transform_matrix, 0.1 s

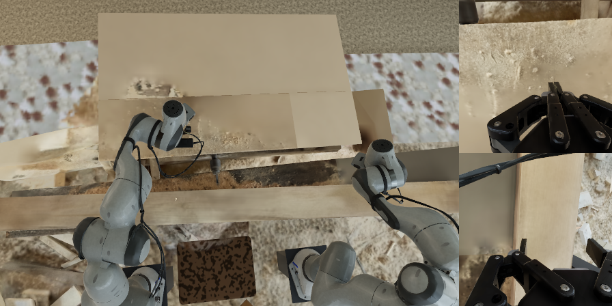R 315 -672 157, -36 -20 -91, -93 0 37, 85. L 646 164 196, 5 12 -99, 5 99 13, 3. Camera 222 -21 1489, 23 -3 -97, -11 -99 1
right matrix: 0.071 -0.929 -0.363 0.315 -0.980 0.003 -0.199 -0.672 0.186 0.370 -0.910 0.157; gripper: 0.085
left matrix: -0.998 0.046 0.050 0.646 0.052 0.991 0.123 0.164 -0.044 0.126 -0.991 0.196; gripper: 0.003

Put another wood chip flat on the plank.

left matrix: -0.998 0.046 0.050 0.644 0.051 0.991 0.120 0.163 -0.044 0.122 -0.992 0.197; gripper: 0.000
